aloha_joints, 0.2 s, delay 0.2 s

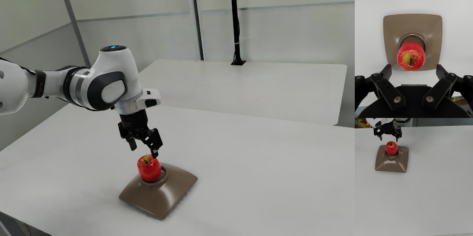R joints -11 -6 11 -124 1 119 -1, 518 2 173, 0 0 -100, 0 -100 0, 89. Camera 49 -609 744, 62 58 -52, 59 -79 -18
[-0.198, -0.113, 0.194, -2.157, 0.024, 2.077, -0.026, 1.00]

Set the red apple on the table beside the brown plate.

[-0.186, -0.056, 0.199, -2.184, 0.011, 2.158, -0.002, 1.00]
